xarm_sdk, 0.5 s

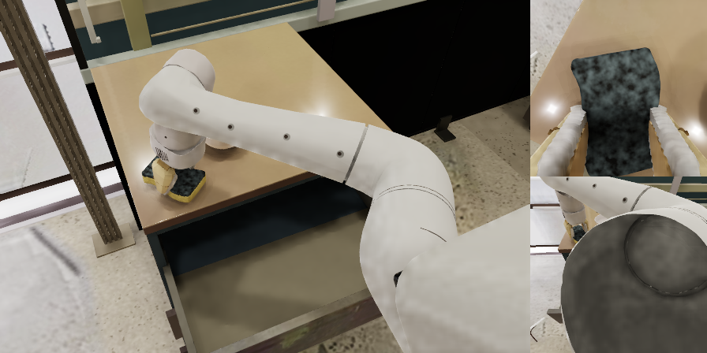R 737 148 286, 27 10 -96, 49 -87 6, 58. Camera 124 230 939, 61 -28 -74, -42 -91 0
arm.set_servo_cartesian([736.8, 147.9, 285.9, 176.7, -16.6, 30.7])
arm.set_gripper_position(301)

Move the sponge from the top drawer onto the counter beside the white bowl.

arm.set_servo_cartesian([737.8, 147.5, 279.6, 176.6, -15.7, 30.6])
arm.set_gripper_position(495)
